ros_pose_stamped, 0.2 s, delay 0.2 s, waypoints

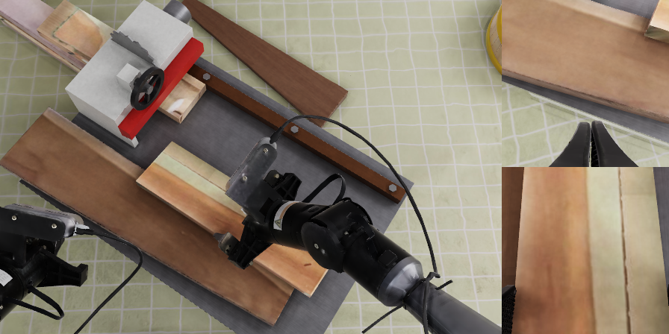R 316 30 143, 32 52 -79, 84 -54 -1, 82. L 267 267 206, 62 -17 -76, -24 -97 1, 0. Camera 88 11 934, 36 0 -93, 0 -100 0
right_pose: {position: {x: 0.3157, y: 0.0296, z: 0.1428}, orientation: {x: -0.832, y: -0.451, z: -0.279, w: 0.160}}
right_gripper: {position: 0.0818}
left_pose: {position: {x: 0.2670, y: 0.2669, z: 0.2055}, orientation: {x: 0.932, y: -0.113, z: 0.340, w: 0.048}}
left_gripper: {position: 0.0000}

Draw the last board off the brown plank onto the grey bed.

right_pose: {position: {x: 0.3773, y: -0.0077, z: 0.1476}, orientation: {x: -0.823, y: -0.449, z: -0.307, w: 0.165}}
right_gripper: {position: 0.0662}
left_pose: {position: {x: 0.3175, y: 0.2178, z: 0.2053}, orientation: {x: 0.938, y: -0.140, z: 0.314, w: 0.044}}
